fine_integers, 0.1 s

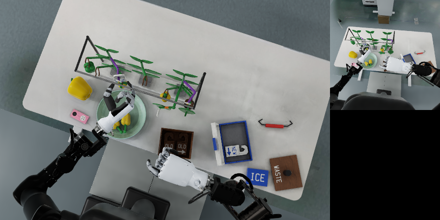R 263 14 366, -9 71 -70, -9 70 71, 49, tips -27 110 188, -31 180 207, -38 125 157, -59 130 148, -79 136 140. L 477 233 235, 90 43 2, 43 -90 1, 44, tips 9 109 197, 11 187 203, 23 127 151, 45 133 146, 66 138 140. Camera 279 -9 1560, 12 5 -99, 35 -94 0
26341,1413,36555,1842,-28467,-11908,4886,-2701,11034,18833,-3079,17973,20683,-3825,12484,15704,-5863,13028,14822,-7891,13621,13995,47711,23258,23517,-19558,-4524,-20020,4446,921,10933,19666,1059,18663,20261,2291,12722,15067,4460,13300,14559,6592,13773,14030

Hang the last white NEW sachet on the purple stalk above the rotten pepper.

26359,1409,36540,1837,-28467,-11901,5530,-2699,11065,18821,-3089,17910,20685,-3825,12484,15704,-5863,13028,14822,-7891,13621,13995,47390,23138,23518,-19572,-4501,-19981,5137,920,10912,19666,1063,18642,20263,2291,12722,15067,4460,13300,14559,6592,13773,14030
